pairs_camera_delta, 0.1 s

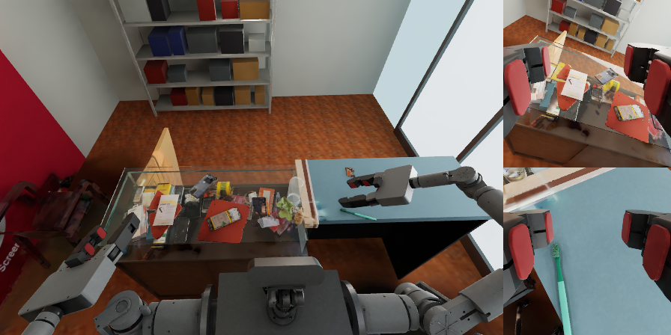R 459 122 1158, -53 21 82, 52 -68 52, 106. L -441 190 787, -2 -45 89, 94 -30 -13, 106. Camera 1041, -2 -65 -76

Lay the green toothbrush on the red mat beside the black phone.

R: position x=+0 y=+40 z=-15 rotation rx=-2.6 ry=-5.5 rz=-7.7 grip=+1 | L: position x=+0 y=+0 z=+0 rotation rx=+0.1 ry=+0.0 rz=+0.0
